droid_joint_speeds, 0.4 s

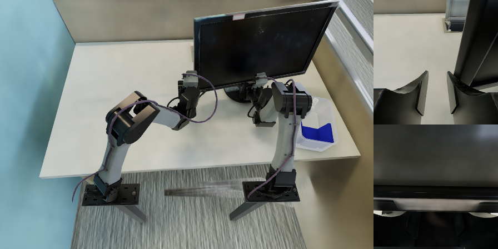R joints -3 135 50 83 -16 -1, 526 -290 34, 97 22 -3, 23 -97 1, 52. L joints -47 122 64 49 -46 -6, 450 6 119, 99 -1 -10, -1 -100 1, 34. Camera -193 39 870, 51 -3 -86, -2 -100 2

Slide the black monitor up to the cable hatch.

[0.06, 0.03, 0.00, -0.06, -0.04, 0.09, 0.86, 0.04, -0.01, -0.04, -0.06, -0.12, 0.02, 0.60]
